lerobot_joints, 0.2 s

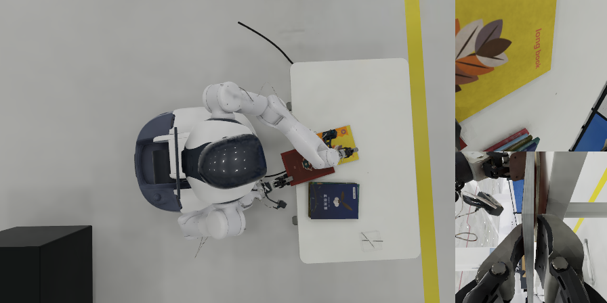R joints -129 -78 73 -100 -4 -27 -3, 325 -89 14, 94 33 -1, 0 -1 -100, 8. L joints 47 -96 -38 -58 -80 25 69, 584 29 51, 61 15 -78, 76 18 63, 125. Camera 2 -28 2010, 1 4 -100, 100 -3 1
{"right_j1.pos": -128.8, "right_j2.pos": -78.3, "right_j3.pos": 73.1, "right_j4.pos": -99.9, "right_j5.pos": -4.1, "right_j6.pos": -26.9, "right_j7.pos": -2.5, "right_grip.pos": 6, "left_j1.pos": 47.1, "left_j2.pos": -95.7, "left_j3.pos": -37.6, "left_j4.pos": -58.4, "left_j5.pos": -79.6, "left_j6.pos": 25.3, "left_j7.pos": 68.5, "left_grip.pos": 99}

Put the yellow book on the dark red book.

{"right_j1.pos": -130.8, "right_j2.pos": -78.3, "right_j3.pos": 72.8, "right_j4.pos": -106.1, "right_j5.pos": -5.0, "right_j6.pos": -22.9, "right_j7.pos": -2.8, "right_grip.pos": 0, "left_j1.pos": 45.4, "left_j2.pos": -87.7, "left_j3.pos": -37.7, "left_j4.pos": -63.8, "left_j5.pos": -79.2, "left_j6.pos": 29.5, "left_j7.pos": 62.5, "left_grip.pos": 100}
